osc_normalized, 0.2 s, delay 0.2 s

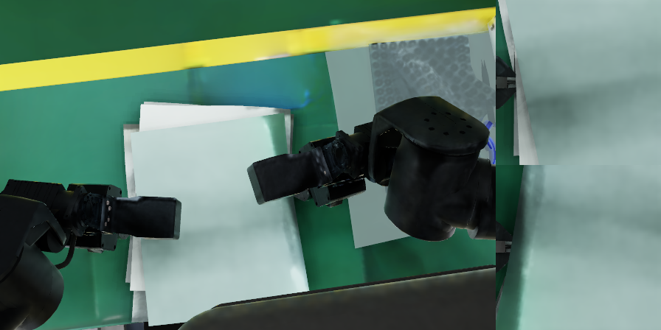R 267 -57 28, -5 31 -95, 99 17 0, 0. L 246 201 35, -4 -18 -98, -98 20 0, 0. Camera 160 35 896, 17 -2 -99, -12 -99 0

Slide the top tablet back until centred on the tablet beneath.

[0.005, -0.031, -0.003, 0.000, 0.000, 0.000, 1.00, -0.006, 0.027, -0.004, 0.000, 0.000, 0.000, 1.00]
